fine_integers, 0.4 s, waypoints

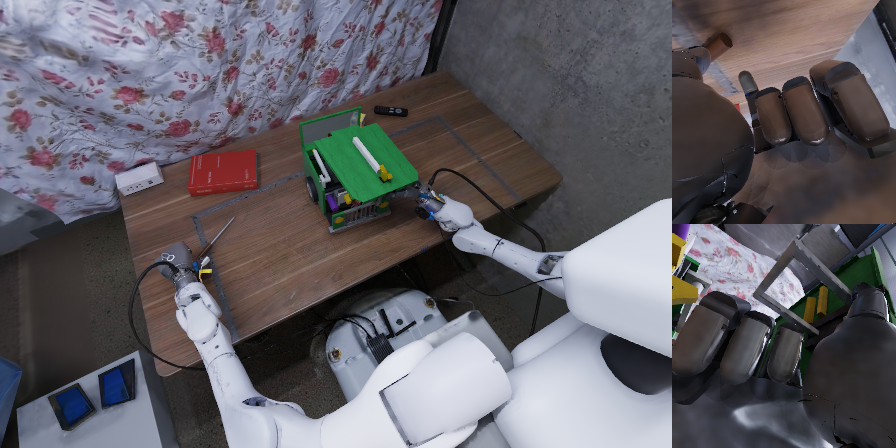R 458 0 258, -8 98 17, -99 -7 -8, 63, tips -72 -125 233, -71 -203 233, -25 -142 141, -5 -144 132, 11 -151 128. L 610 533 42, 33 -4 -94, 77 60 24, 31, tips -71 144 216, -72 187 220, -35 149 126, -22 154 116, -3 163 109. Camera 30 341 963, 46 -23 -86, -45 -89 0
45835,5,25806,-11664,9844,12885,6327,-7219,-12533,23337,-7099,-20325,23267,-2495,-14211,14149,-522,-14359,13164,1108,-15084,12800,60980,53299,4157,12754,25176,1599,3053,-7072,14398,21596,-7220,18734,21998,-3488,14943,12554,-2157,15368,11625,-261,16261,10851

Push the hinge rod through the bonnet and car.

45831,8,25790,-11655,9849,12873,2082,-7218,-12530,23337,-7094,-20312,23267,-2495,-14212,14148,-522,-14360,13163,1103,-15099,12787,61869,53125,1474,12890,25108,1558,2984,-7074,14396,21597,-7223,18740,21999,-3488,14944,12553,-2157,15369,11624,-261,16261,10851
